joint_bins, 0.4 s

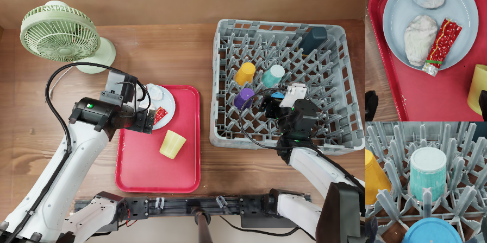R joints -8 78 21 30 1 1, 360 -304 112, 87 -14 -46, -16 -99 0, 90. L joints -19 76 62 -58 -2 -2, 275 174 167, 31 -6 -95, -25 -97 -2, 93. Camera 65 30 783, 30 0 -96, -2 -100 -1

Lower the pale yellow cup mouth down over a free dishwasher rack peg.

138 72 138 87 136 124 248 127 128 128 128 127 128 254
